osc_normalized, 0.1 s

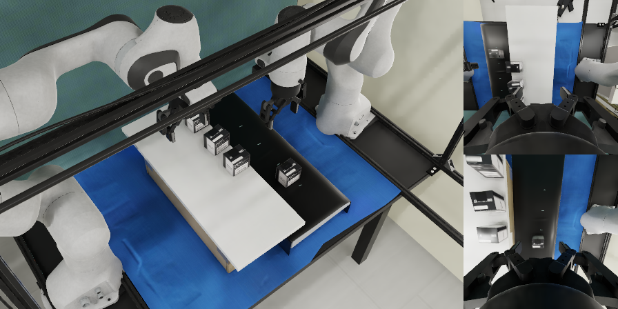R -55 -133 290, 1 -1 -100, 3 -100 1, 85. L -4 136 382, 0 -1 -100, 1 100 -1, 85. Camera -683 543 1258, 49 -39 -78, -62 -78 0

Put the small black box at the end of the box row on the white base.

[-0.045, 0.004, -0.081, 0.000, 0.000, 0.000, -1.00, 0.000, 0.000, 0.000, 0.000, 0.000, 0.000, -1.00]
